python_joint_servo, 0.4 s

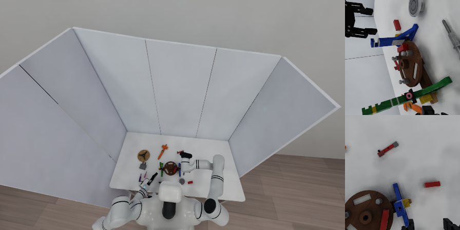R joints 68 85 -146 -101 -115 -81 -78, 307 -121 130, 17 -5 -98, -28 -96 0, 57. L joints 21 -101 143 83 149 -24 -68, 289 132 83, 80 -45 -39, -26 32 -91, 0. Camera -51 -41 1334, 63 2 -77, 2 -100 -2
right.servo_j([1.189, 1.489, -2.550, -1.764, -2.011, -1.422, -1.367])
right.gripper.move(0.057)
left.servo_j([0.363, -1.756, 2.487, 1.454, 2.602, -0.415, -1.186])
left.gripper.move(0.000)

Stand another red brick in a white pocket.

right.servo_j([1.080, 1.401, -2.579, -1.691, -2.022, -1.286, -1.613])
